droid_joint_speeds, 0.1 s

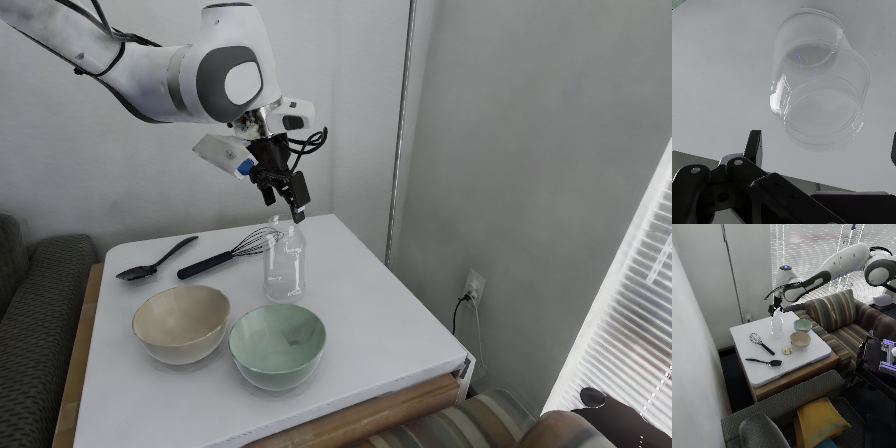R joints 8 56 -4 -68 -3 137 22, 822 65 187, 25 -7 -97, 26 97 0, 88. Camera 324 -347 498, 76 46 -46, 54 -84 5

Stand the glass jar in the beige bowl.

[0.02, 0.05, 0.00, -0.02, 0.00, 0.07, 0.02, 0.00]
